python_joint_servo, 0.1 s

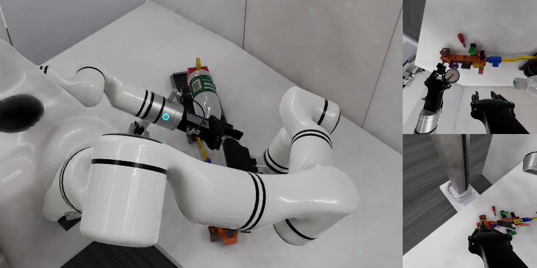R joints 45 92 -122 -66 -102 -88 69, 268 -165 69, -26 21 -94, 60 80 1, 8. L joints -14 -118 126 89 149 25 -1, 393 -56 129, 58 -66 -47, 66 72 -20, 39. Camera -194 -531 1012, 47 46 -75, 70 -71 0
right.servo_j([0.791, 1.610, -2.122, -1.148, -1.772, -1.536, 1.201])
right.gripper.move(0.008)
left.servo_j([-0.237, -2.051, 2.201, 1.559, 2.607, 0.442, -0.026])
left.gripper.move(0.039)

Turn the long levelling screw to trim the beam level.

right.servo_j([0.795, 1.610, -2.123, -1.144, -1.770, -1.541, 1.202])
right.gripper.move(0.020)
left.gripper.move(0.040)
